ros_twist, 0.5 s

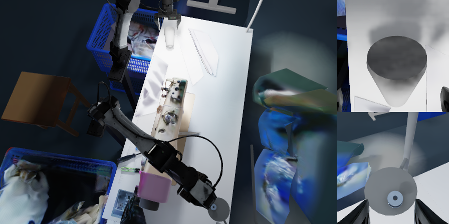R 564 -430 260, 80 -39 -45, -44 -90 0, 45. L 217 421 77, 10 -27 -96, 97 25 3, 98. Camera 422 -440 1064, -8 34 -94, 97 23 0

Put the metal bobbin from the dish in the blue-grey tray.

right_twist: {linear: {x: 0.036, y: -0.024, z: -0.045}, angular: {x: 0.00, y: 0.00, z: -0.01}}
right_gripper: {position: 0.044}
left_twist: {linear: {x: 0.005, y: -0.016, z: -0.083}, angular: {x: 0.01, y: 0.00, z: 0.02}}
left_gripper: {position: 0.098}
